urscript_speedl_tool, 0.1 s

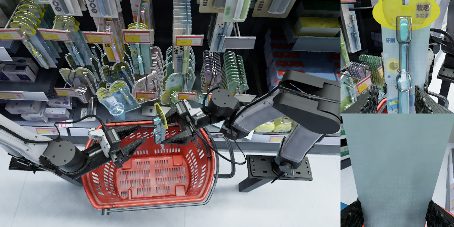R -16 635 253, -93 -1 -38, -38 2 93, 57. L -75 598 234, 87 -1 49, 49 2 -87, 38. Camera 1222, 1 90 44, 100 -2 0

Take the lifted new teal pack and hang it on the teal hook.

speedl(in_tool([0.000, 0.000, 0.000, 0.00, 0.00, 0.00]), a=5) # right
rq_move(115) # right
speedl(in_tool([0.003, 0.007, 0.042, -0.01, 0.04, 0.01]), a=5) # left
rq_move(151) # left
